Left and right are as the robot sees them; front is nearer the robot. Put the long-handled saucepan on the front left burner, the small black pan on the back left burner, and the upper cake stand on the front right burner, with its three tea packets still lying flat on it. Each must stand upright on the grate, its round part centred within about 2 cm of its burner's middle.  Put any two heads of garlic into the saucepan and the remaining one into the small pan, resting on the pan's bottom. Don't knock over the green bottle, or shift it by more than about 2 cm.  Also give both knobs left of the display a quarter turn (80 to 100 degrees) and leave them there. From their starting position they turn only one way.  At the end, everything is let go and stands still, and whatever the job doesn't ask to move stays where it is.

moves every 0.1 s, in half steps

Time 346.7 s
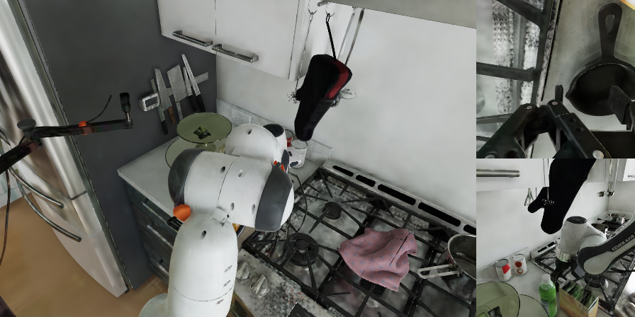C540 R543712458515596524414500551052e501595344

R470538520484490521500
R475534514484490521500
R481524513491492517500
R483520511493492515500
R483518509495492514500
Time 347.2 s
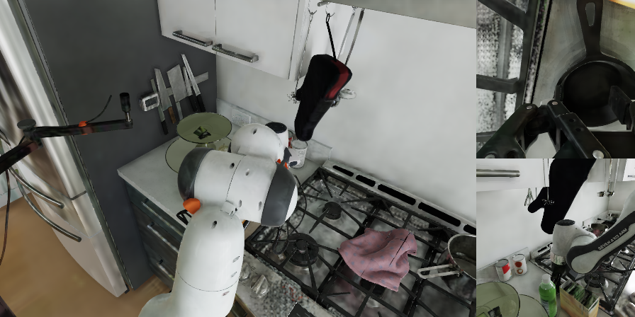C540 R540718459507599515412499547052e504599350

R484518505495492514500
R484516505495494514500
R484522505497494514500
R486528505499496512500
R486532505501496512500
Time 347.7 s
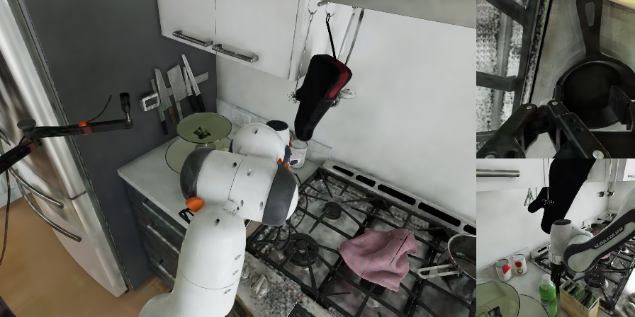C540 R540718460505599512411499546052e505600351

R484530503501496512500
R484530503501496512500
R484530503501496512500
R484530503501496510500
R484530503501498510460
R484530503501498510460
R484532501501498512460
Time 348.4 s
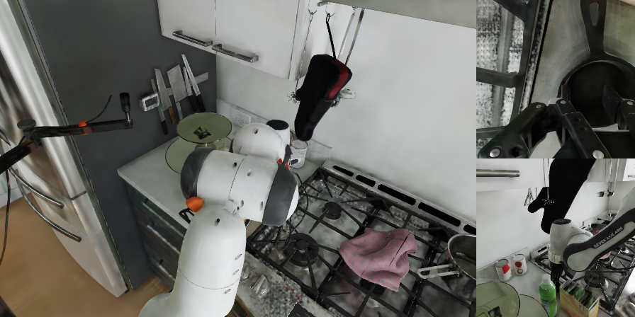C540 R540718461505599513411499546034e505600351

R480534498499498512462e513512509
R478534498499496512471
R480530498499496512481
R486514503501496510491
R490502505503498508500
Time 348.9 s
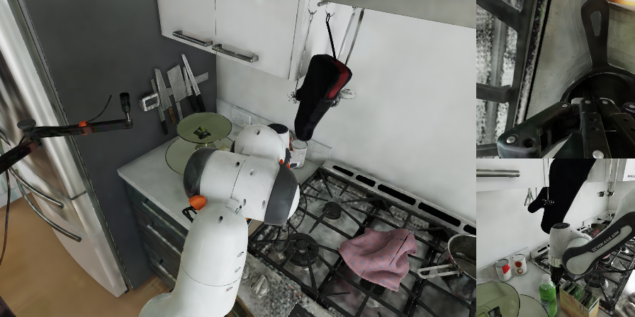C540 R539722460503599511411498546000e506601353

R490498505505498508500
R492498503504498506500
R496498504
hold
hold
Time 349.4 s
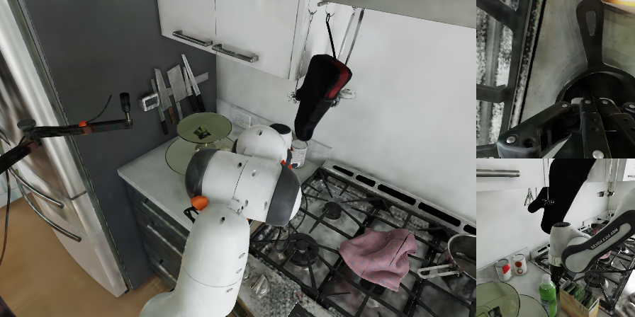C540 R538722460500599512411495545000e507601352

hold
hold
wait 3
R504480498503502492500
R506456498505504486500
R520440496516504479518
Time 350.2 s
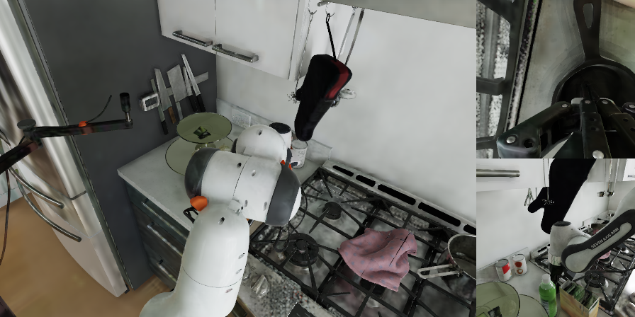C540 R538720462502599515411495545002e506601351

R531428488528504472518
R540436473534494473521
R541446459534484475511
R538460453530472480500
R532470452523466486500
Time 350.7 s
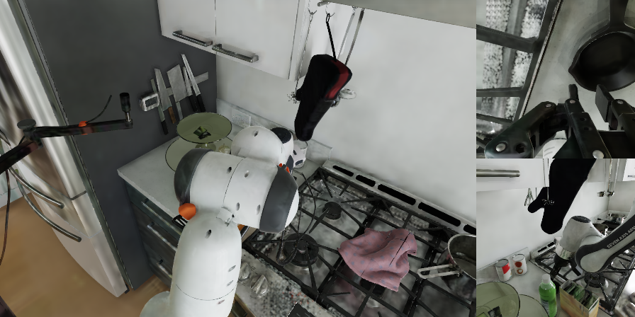C540 R546710463512592538407497536024e504595344

R519480459515470493500
R510482469512466497500
R506484478512460501500
R501486484510468501500
R503490486508466505500
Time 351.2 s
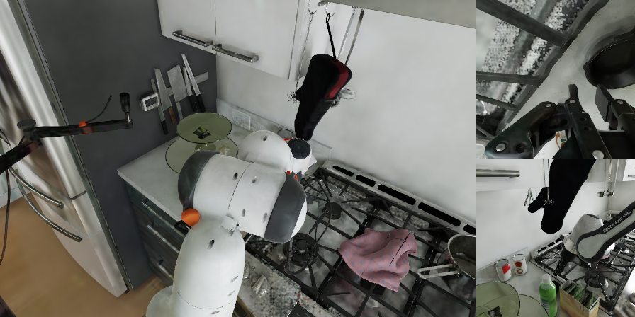C540 R550707460503588548401494516024e506594339

R499494488507460509500
R496496494507452513500
R502494500507448515500
R505494508509446517500
R505496512509446519500
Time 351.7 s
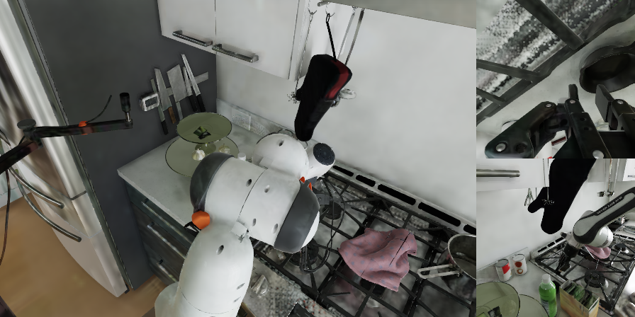C540 R551706457482585549402487487024e511595337

R501498514507462517500
R497500514505478510500
R491500513504488506500
R485498509502492504500
R486496505500494504500
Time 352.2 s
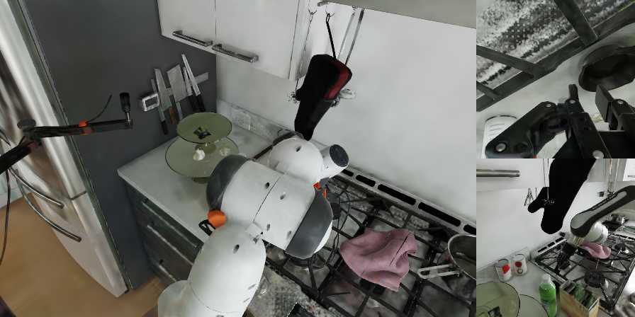C540 R552707459473583549405484475024e517597338

R490496501
R496498500
hold
hold
hold
